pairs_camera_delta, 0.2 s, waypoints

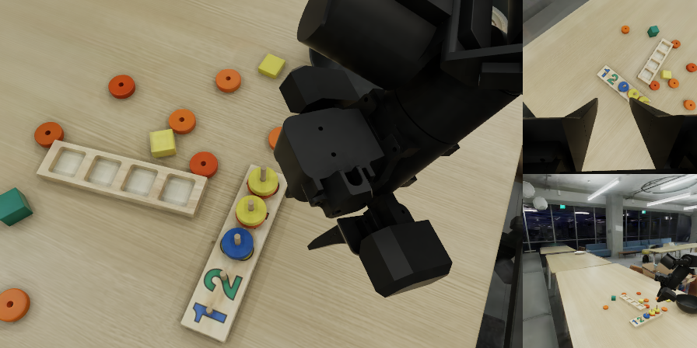R 41 36 403, -48 54 69, -35 -84 42, 48. Camera 549, -1 -45 -89

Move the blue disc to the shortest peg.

position x=-8 y=+2 z=+11 rotation rx=+0.7 ry=+0.6 rz=-2.9 grip=+1
